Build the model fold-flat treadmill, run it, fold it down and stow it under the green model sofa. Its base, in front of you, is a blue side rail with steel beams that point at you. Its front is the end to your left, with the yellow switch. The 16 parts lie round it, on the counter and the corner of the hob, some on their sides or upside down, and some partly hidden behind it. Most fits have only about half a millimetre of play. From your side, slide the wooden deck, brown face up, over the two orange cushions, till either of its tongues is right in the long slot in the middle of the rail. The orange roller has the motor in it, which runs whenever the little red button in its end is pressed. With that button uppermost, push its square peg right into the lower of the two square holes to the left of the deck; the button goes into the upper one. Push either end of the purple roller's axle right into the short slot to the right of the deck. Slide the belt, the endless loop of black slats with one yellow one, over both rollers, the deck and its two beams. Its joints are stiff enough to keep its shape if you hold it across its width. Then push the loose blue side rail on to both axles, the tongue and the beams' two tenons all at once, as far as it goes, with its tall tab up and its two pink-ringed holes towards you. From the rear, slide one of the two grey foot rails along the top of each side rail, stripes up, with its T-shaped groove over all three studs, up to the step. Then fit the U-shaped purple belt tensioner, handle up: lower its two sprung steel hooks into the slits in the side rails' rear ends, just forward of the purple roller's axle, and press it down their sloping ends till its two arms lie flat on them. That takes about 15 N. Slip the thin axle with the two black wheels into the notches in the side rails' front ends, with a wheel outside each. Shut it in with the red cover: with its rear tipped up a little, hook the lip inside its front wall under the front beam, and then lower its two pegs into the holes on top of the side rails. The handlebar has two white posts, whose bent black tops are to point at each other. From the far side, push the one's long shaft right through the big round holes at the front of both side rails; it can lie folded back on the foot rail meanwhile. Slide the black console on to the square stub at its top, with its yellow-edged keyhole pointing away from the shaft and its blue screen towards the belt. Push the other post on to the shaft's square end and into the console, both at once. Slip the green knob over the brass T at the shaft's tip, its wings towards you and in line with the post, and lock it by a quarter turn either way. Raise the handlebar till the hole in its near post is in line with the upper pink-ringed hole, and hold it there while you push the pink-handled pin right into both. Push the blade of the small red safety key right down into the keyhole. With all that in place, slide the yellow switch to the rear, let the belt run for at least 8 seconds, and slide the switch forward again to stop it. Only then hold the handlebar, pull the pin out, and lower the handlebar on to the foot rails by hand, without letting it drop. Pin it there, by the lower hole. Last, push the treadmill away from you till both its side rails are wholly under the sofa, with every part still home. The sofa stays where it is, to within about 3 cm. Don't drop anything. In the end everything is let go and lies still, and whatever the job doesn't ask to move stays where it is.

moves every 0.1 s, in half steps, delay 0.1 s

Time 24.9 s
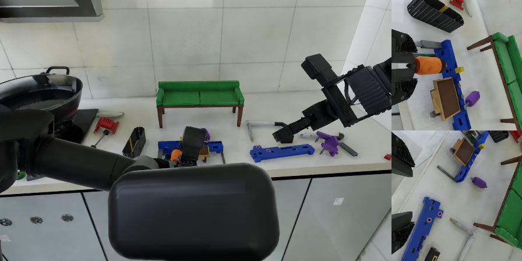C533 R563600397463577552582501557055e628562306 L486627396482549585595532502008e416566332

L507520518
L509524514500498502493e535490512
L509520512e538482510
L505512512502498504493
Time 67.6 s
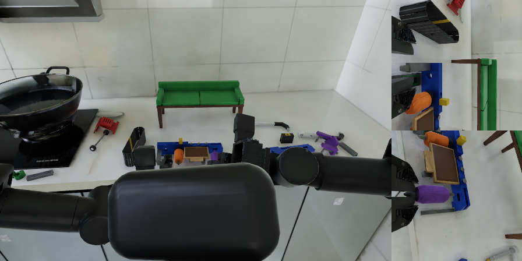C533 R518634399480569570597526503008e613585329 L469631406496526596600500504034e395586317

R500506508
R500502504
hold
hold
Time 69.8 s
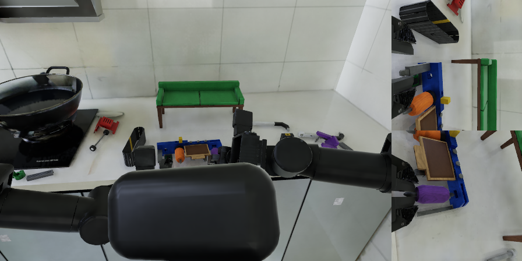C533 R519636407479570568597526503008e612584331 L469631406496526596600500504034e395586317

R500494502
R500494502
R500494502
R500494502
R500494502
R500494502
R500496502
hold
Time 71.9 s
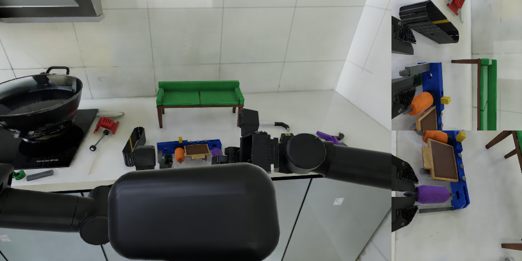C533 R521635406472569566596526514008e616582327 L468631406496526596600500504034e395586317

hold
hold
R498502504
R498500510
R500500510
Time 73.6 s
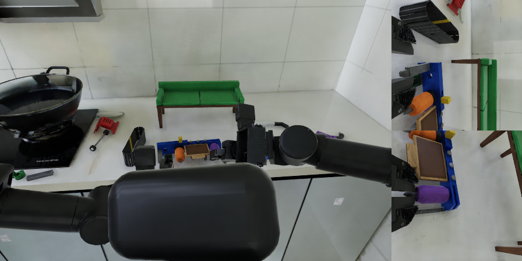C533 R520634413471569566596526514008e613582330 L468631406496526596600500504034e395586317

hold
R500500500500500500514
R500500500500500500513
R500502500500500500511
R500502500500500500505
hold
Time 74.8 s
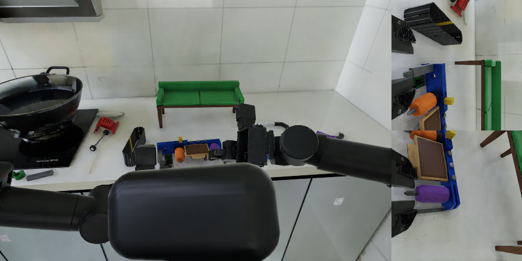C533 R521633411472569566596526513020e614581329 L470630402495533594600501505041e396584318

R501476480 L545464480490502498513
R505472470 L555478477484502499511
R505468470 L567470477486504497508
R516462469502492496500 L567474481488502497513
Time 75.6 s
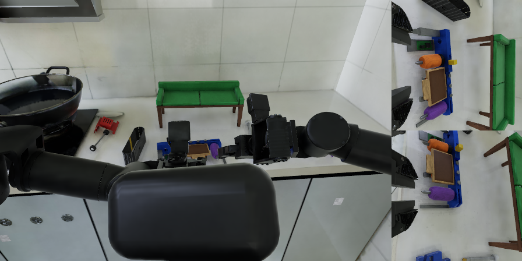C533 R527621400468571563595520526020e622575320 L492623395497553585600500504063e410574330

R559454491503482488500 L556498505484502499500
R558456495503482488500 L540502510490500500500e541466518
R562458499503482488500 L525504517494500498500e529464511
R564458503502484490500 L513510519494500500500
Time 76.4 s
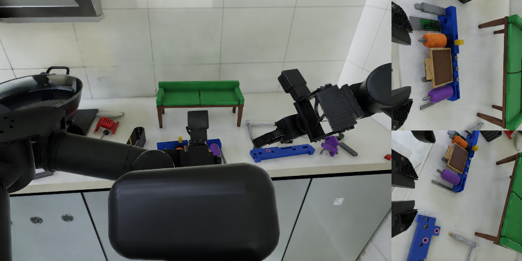C533 R552607398464576554586505550020e627570312 L501625398498562578600498504063e419568334

R530478501502494496500 L500496500
R528482497500492496500
R530480499500494496500 L504500498
R524482499 L504498498e512470499
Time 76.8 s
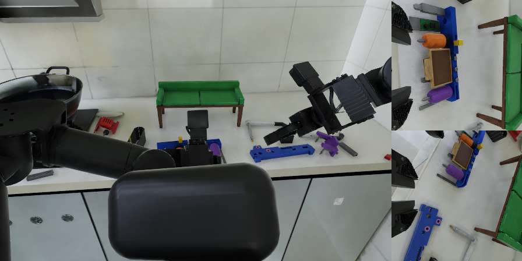C533 R558603398464577553584502554020e627568311 L501625398498562579600499504063e421563333

R518484499502498498500 Le514464497
R516488499502496498500
R514490499
R512492499
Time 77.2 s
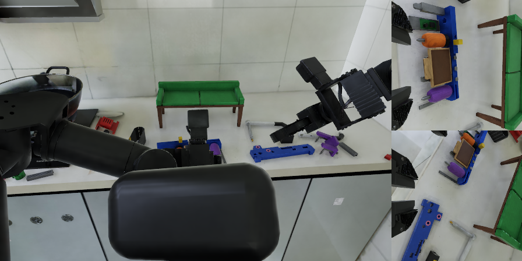C533 R561601398463577553583501556020e627568310 L501625398498561579600499504063e422560333

R512492499500498498500 Le512478499
R512492499 Le512474497
R508490500
R504494500
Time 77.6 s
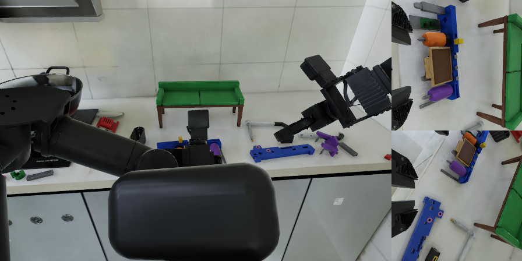C533 R563600397464577552582500557020e628567310 L501625398498561579600499504063e423557333

hold
hold
hold
L506508504488492499490
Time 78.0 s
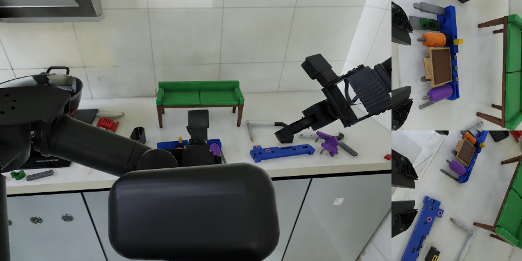C533 R563600397464577552582500557020e628567310 L502625398498561579600499504063e424557333

L512516509476486499490
L512506511484488497492
L508506510492492498494
L504514508492494500500e518492503
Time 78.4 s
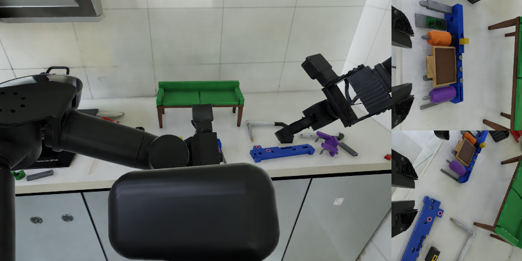C533 R563600397464577552582500557020e628567310 L503627399493570571599499511054e428556334

L504514510492496500500e518490503
L502508510494496500500
L499508512494494500500
L502512510492494500500
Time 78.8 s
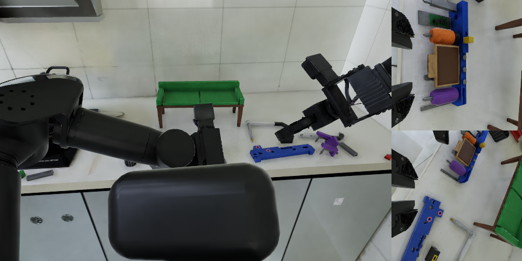C533 R563600397464577552582500557020e628567310 L504629401491574567599499515052e430556335

L502508506494496500500
L502502502
L500500502
hold
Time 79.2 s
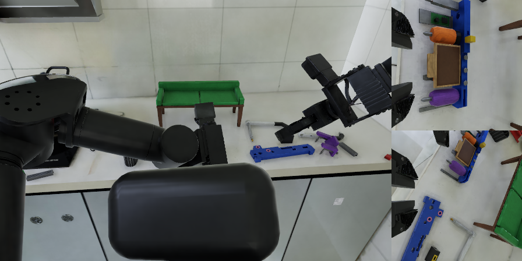C533 R563600397464577552582500557020e628567310 L504631402490576565599499516052e432557335

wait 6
L499516512
L499528524500502500500
L497528522
L497522518
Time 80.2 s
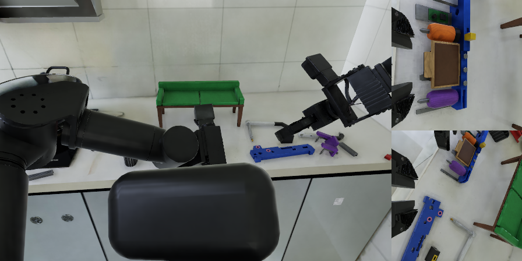C533 R563600397464577552582500557020e628567310 L504634405490576564599499516052e433559336

L499518516
L497518514
L497516512
L500512508
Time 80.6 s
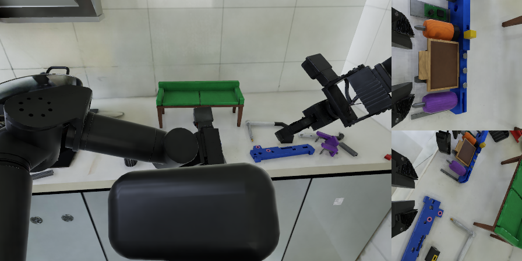C533 R563600397464577552582500557020e628567310 L503637408491576565599499516052e433561337

L500510508e496518504
L500510510e496522504
L498512510
L498508508
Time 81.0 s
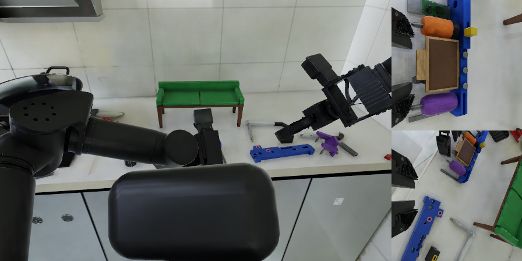C533 R563600397464577552582500557020e628567310 L503640409490576564599499516052e433563337

L500502504
hold
hold
hold
L500500500502502500460
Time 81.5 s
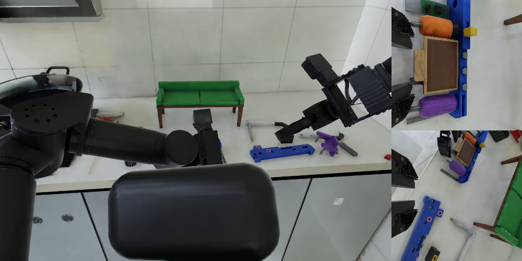C533 R563600397464577552582500557020e628567310 L503640410490576564599499516052e433564338

L500500500502502500460
L498500500500500500460
L500500500500500500474
L496504500500500500486
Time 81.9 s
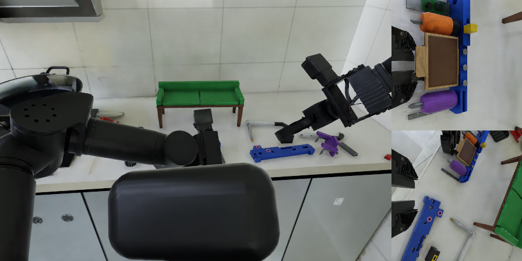C533 R563600397464577552582500557020e628567310 L504639410492575566599499514003e433564337

L496504500
L496506498
L496506498
L496506498
L496506498
L496506498
L496506498
L496506498
L496506498
L496506498
L496506498
L496506498
L499496484
L502488468
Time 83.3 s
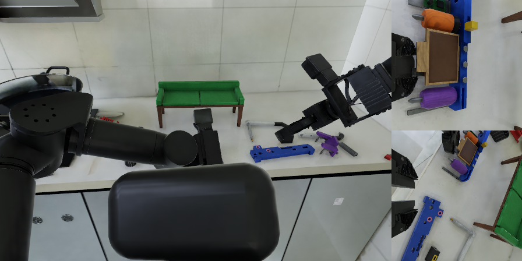C533 R563600397464577552582500557020e628567310 L504639410492575566599498514000e433564337

L506474452
L511464444
L491452445496506500514
L468444450490508500506
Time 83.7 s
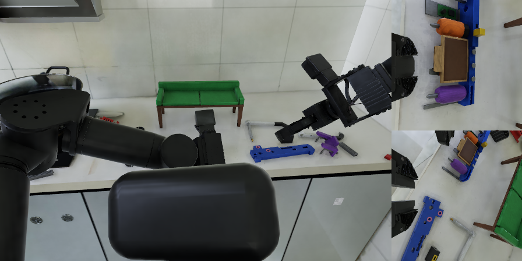C533 R563600397464577552582500557020e628567310 L504634398492576564599500513001e428560335

L447444475490506500505
L442452491490506500500
L438458499490506500500
L436460505492506500500
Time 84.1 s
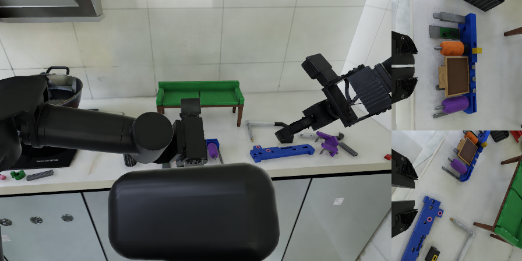C533 R563600397464577552582500557020e628567310 L493625395495582558600501508004e417555329

L433462511494504500500
L433466513494502500500
L433468515494502498505
L431470517494504498505
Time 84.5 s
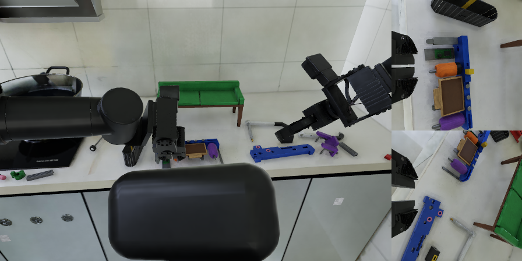C533 R563600397464577552582500557020e628567310 L480619397497584554600501504005e408552323

L429472519494504500500
L431476519492502500500
L431478521492502500500e477514487
L429478523494502500500e480518491
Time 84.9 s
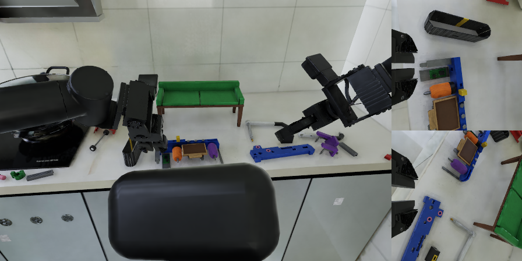C533 R563600397464577552582500557020e628567310 L466614400498587549600502500008e402552318

L431486525494504500500
L433488525492504500500
L431490527492504500500
L457492518
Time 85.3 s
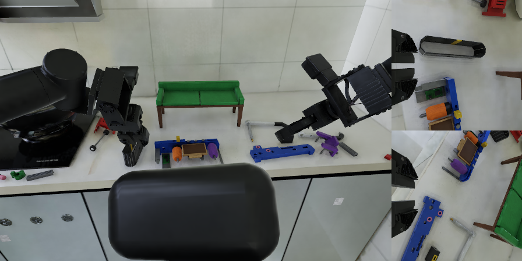C533 R563600397464577552582500557020e628567310 L452612405501590544600501496008e401553318

L465500518496502500500
L467506518492504500500
L459508522494502502500
L469508517494502502500e513512517
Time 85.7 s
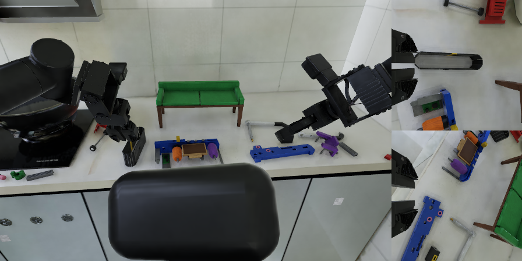C533 R563600397464577552582500557020e628567310 L445613408501592540600501494008e402554319

L477506513e511512515
L487508511
L494510508498502500500
L496512508
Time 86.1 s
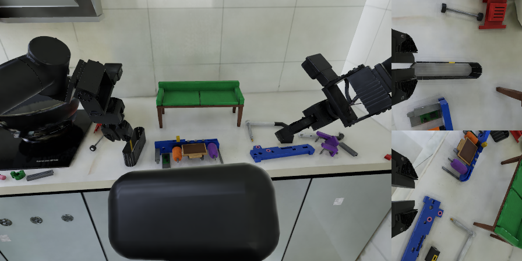C533 R563600397464577552582500557020e628567310 L441614410501592538600502493008e404555321

L496510510
L494510508
L494510508
L498506504
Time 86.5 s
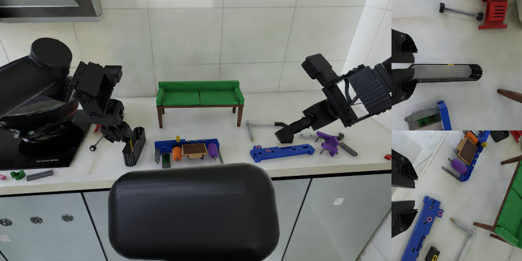C533 R563600397464577552582500557020e628567310 L440616412501593538600502493008e405556323

hold
hold
hold
L504518508
L503534514
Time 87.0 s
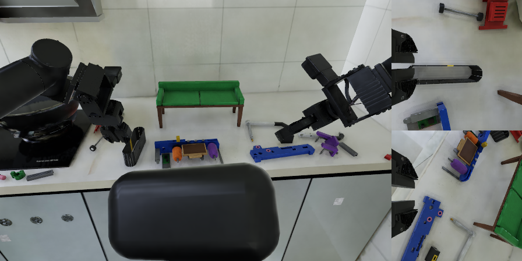C533 R563600397464577552582500557020e628567310 L440617413501592538600501493008e406557323

L499536512
L500526510
L499520512
L500520510
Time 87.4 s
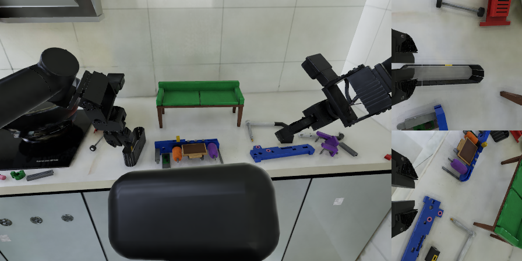C533 R563600397464577552582500557020e628567310 L440624415501593538600502493008e406559325

L500518508500500498500
L500512506
L500510506
L500512506
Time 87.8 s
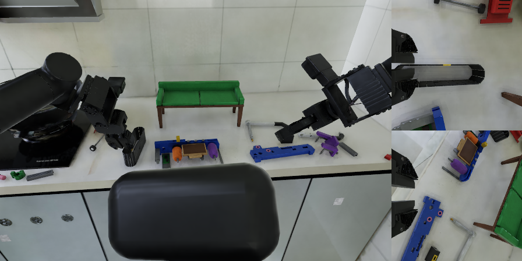C533 R563600397464577552582500557020e628567310 L440626416502593538600501492008e407561325

L500514506
L500508504
L500502504
hold
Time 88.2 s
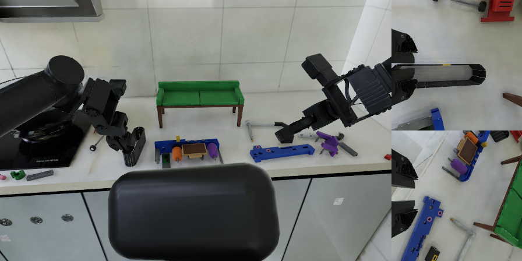C533 R563600397464577552582500557020e628567310 L440628417502593538600501492008e407562326

hold
hold
hold
L500500500500500500491
L500500500500500500491
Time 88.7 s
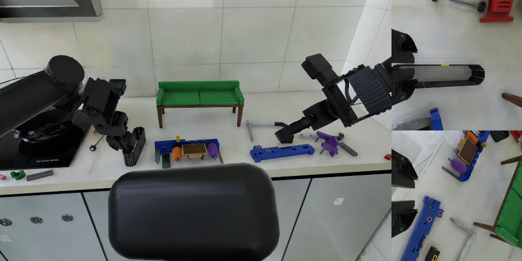C533 R563600397464577552582500557020e628567310 L440628417502593538600501493004e407562326

L500500500500500500495
hold
hold
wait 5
R498486496510490496540 L500474498
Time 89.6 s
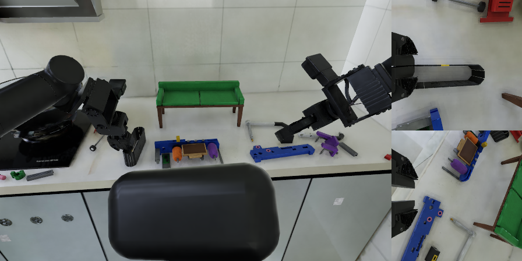C533 R563600397464577552582500557020e628567309 L440628417502593538600501493002e408561326

R498472492522482491540 L502446498500502500499
R495474488525482489540 L512426495506512498499
R488484489522482491525 L521424487510518496499
R488492491518484493514 L521434483510518496499
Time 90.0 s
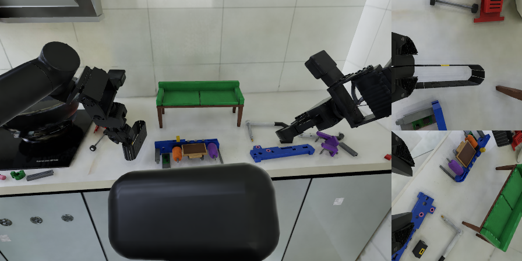C533 R563595397462570560574485565065e630568304 L443617415506592540599500486002e408557325

R488492491518486493506 L527442479510518496499
R486492491518484493500 L537444472510520496499
R486492491518484493500 L542444468510522496499
R484494491518484491500 L544446468510520496499
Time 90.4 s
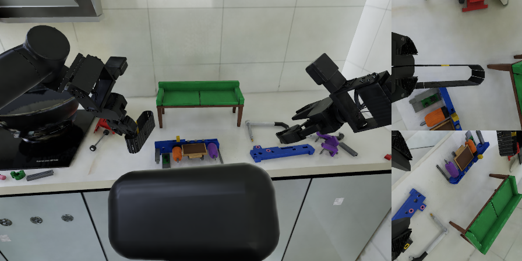C533 R561592396459564565567473569071e633570298 L450606410514589544596499472002e404554320

R482496491520484491500 L546448466510518496499
R482498491518484493500 L548452464510518496499
R482502491516484493500 L550454466510520496499
R480502491518484493500 L554456467510520494499
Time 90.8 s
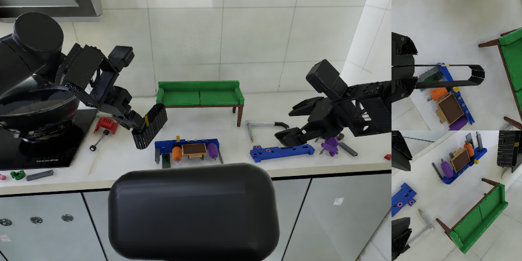C533 R559590395455556569557458571071e635572291 L459597403522585547591499460002e401552317

R480502491518484493500 L554458467510518496499
R478504491516484491500 L556464469510520496499
R476504491516484491500 L564466469510522496499
R476504491516486493500 L559470473510520496499
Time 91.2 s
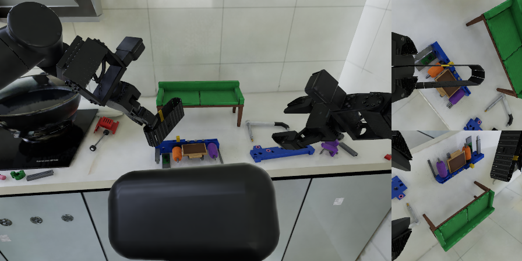C533 R555588395450549572546445570071e636573286 L471590397531581549585499447002e400551316

R474504493520484491500 L565482481512524495498
R470502493525480489500 L573490488514530495498
R476508491514484495500 L550496492508520496498
R476510491514484495500 L536506502504510498498
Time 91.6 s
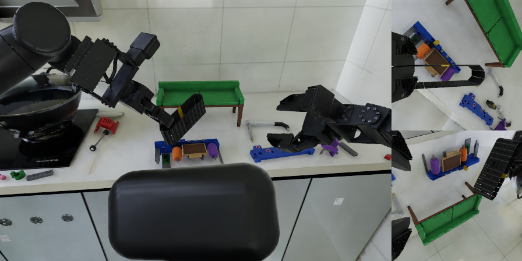C533 R551587394445541573536433565071e637574282 L482587394541577549576501435002e401552317

R470504495523480489500 L533514514504506498498
R462508492525478489500 L526512507e510498506
R460508492525478489500 L510504500e504490498
R462508492525478489500
